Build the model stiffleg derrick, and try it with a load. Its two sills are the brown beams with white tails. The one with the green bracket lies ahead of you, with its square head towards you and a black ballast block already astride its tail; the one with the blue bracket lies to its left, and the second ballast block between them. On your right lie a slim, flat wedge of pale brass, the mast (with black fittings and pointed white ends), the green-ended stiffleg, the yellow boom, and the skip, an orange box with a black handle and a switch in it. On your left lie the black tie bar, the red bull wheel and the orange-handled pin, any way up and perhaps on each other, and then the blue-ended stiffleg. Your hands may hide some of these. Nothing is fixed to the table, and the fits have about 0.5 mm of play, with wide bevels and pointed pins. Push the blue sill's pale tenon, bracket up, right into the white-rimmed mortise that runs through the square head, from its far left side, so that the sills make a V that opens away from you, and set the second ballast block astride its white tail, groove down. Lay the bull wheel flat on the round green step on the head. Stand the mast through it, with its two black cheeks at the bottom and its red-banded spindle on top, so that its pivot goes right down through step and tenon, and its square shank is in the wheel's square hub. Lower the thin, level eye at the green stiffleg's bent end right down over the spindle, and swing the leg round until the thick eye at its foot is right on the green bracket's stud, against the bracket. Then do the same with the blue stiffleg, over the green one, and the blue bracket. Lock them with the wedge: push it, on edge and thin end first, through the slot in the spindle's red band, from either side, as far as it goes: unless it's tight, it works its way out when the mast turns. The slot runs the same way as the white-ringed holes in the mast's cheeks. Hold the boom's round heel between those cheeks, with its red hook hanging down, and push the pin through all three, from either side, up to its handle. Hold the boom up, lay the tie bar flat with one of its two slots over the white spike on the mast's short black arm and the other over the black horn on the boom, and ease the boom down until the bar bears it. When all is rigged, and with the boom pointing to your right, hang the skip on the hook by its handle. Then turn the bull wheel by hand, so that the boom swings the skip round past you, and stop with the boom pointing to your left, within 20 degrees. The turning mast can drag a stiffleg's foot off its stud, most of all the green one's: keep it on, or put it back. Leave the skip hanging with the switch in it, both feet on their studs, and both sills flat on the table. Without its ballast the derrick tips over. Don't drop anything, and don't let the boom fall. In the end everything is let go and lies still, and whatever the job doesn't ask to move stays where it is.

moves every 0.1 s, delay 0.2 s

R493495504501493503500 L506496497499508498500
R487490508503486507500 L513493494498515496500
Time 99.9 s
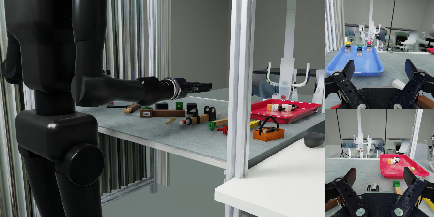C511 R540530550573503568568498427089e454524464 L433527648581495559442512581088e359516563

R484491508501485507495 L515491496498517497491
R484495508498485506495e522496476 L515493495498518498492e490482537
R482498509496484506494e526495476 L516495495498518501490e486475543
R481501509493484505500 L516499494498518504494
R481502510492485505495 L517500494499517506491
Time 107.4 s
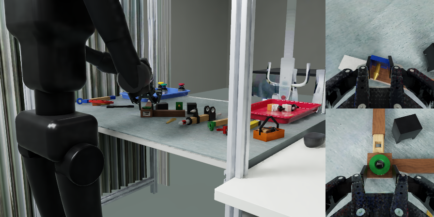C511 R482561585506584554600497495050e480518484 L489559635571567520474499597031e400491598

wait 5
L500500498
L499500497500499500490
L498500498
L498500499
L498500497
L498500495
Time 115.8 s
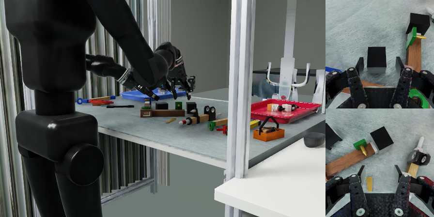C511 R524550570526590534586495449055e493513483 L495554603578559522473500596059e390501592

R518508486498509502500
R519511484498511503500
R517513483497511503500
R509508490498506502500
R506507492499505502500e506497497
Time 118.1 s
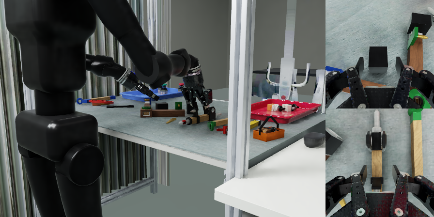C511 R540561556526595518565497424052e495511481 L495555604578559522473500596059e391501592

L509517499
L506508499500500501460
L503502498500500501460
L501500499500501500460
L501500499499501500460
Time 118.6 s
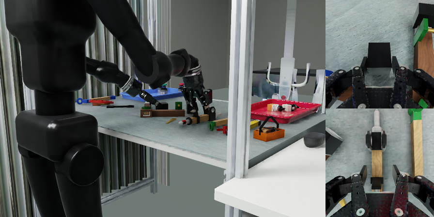C511 R540561556526595518565497424052e495511481 L498562605577559523473499596041e396502589

L501500499499500500460
L501500499500500500460
L500485499
L500470499
L502460502
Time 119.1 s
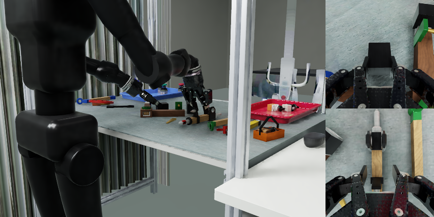C511 R540561556526595518565497424052e495511481 L497561604576561522474499596041e396501590

L503458504
L503473504
L503488504
L501496502
L501496502
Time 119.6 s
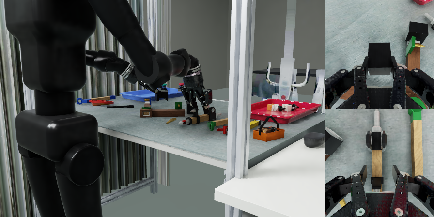C511 R540561556526595518565497424052e495511481 L498548604577560522474499597041e392498594

L502496502
L502497502
L501498501
hold
hold
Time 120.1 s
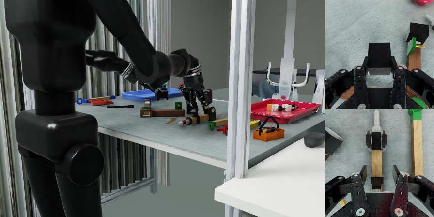C511 R540561556526595518565497424052e495511481 L498548604577560522474499596041e391497595

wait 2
L494492511500502500490
L487486523500504500490
L483483533501504501490
L488489521
L489490521500502500490
L486489524499504500490
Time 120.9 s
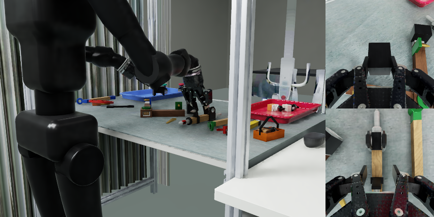C511 R540561556526595518565497424052e495511481 L493542613578560518479499598041e387493600

L482486535501503501490
L488490523
L489502522500503500490
L485513524499506501490
L482515531501503502490
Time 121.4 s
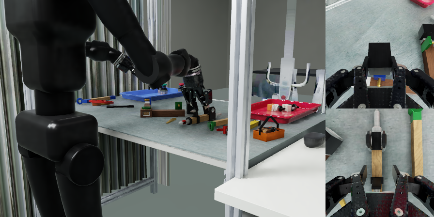C511 R540561556526595518565497424052e495511481 L487538623580559509488500599041e383488604

L490508519
L495512509500501501490
L497517505
L497518505500501501490
L498514503
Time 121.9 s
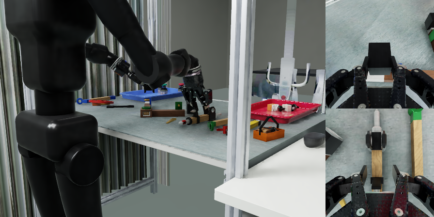C511 R540561556526595518565497424052e495511481 L482545632579561507492499600041e384487605

L498512503500501500490
L499510502
L499509502500501501490
L499507501
L499506501
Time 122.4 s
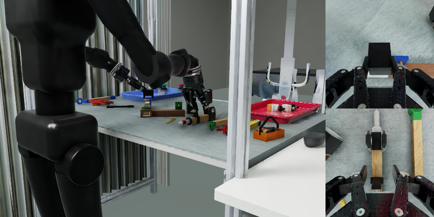C511 R540561556526595518565497424052e495511481 L481551634579561505494499600041e388488604

L499507501
L499506501
L500504500
hold
hold
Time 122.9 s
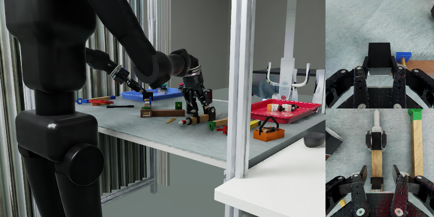C511 R540561556526595518565497424052e495511481 L480553634579561505494499600041e390489603

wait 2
L500505500500501499490
L500508500
L499509499
L500506499
L499506499
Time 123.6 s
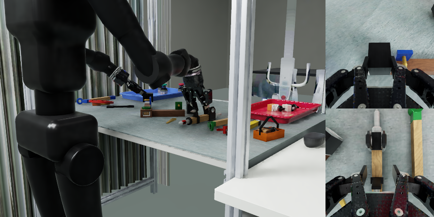C511 R540561556526595518565497424051e495511481 L481555634580560504495499600041e392490602

L499507499
L499509499
L499508499
L499506499
L497506499
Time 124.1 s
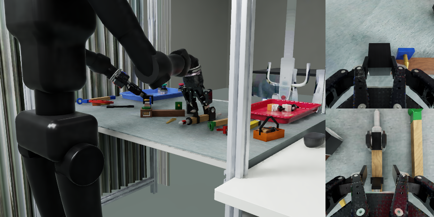C511 R540561556526595518565497424051e495511481 L481557635581559504495500600041e394490601

L497506498
L497506498
L497506499
L497505499
L497505498
L497505498
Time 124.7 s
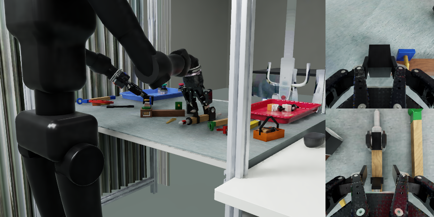C511 R540561556526595518565497424051e495511481 L481557635581559504495500600041e395490601

L496505499
L496505499
L496505499
L496505499
L497505499
L497505499500500501518
L497505499500500501518
L497504498500500501515
hold
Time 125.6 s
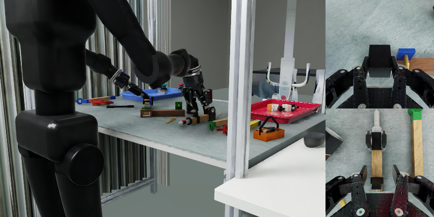C511 R540561556526595518565497424051e495511481 L480559634580560504495499600055e395490601

hold
hold
hold
hold
hold
L493486500
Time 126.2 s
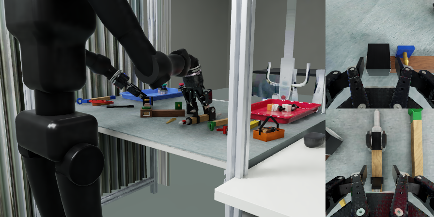C511 R540561556526595518565497424051e495511481 L480559634580560504495499600058e392490601

L487472501500499500500
L476475507499491502500
L470484509497485504500
L468493506496484504495
L469496508497484504495
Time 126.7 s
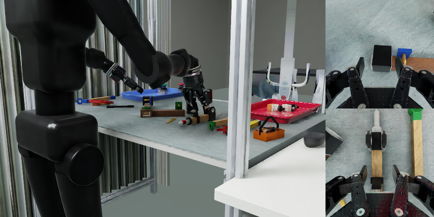C511 R540561556526595518565497424051e495511481 L472549636577562513483501599058e379488604

L470499507497484505494
L471498507496483505500
L472499506496484505500
L471500507497484505500
L471501508497483505494
